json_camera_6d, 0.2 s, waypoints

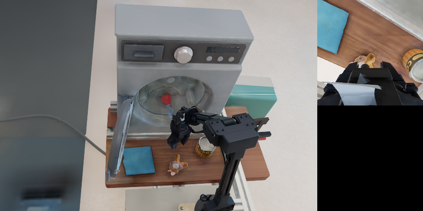R 66 129 939, -8 64 76, 82 -39 41, 33. Camera 922, 11 -61 -78
{"arm": {"position": [0.066, 0.129, 0.939], "rotation": [-0.565, -0.656, 0.500, 0.822, -0.392, 0.414], "gripper": 0.033}}

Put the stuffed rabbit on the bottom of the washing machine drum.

{"arm": {"position": [0.067, 0.136, 0.944], "rotation": [-0.576, -0.626, 0.526, 0.816, -0.392, 0.425], "gripper": 0.027}}
